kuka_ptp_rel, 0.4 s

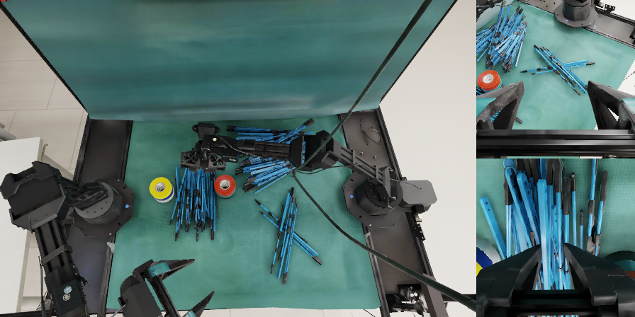R joints -12 53 -46 2 70 79, 115 137 52, 1 21 -98, -2 -98 -21, 18. L joints -60 12 -16 64 94 -88, -258 96 365, 49 -76 -43, -84 -55 1, 70. Camera -287 19 980, 43 -2 -90, -4 -100 0

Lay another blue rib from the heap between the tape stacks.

R: PTP_REL {A1 -0.07, A2 1.59, A3 -0.69, A4 -0.08, A5 -0.94, A6 -0.06}
R: GRIP(0.0)
L: GRIP(70.2)
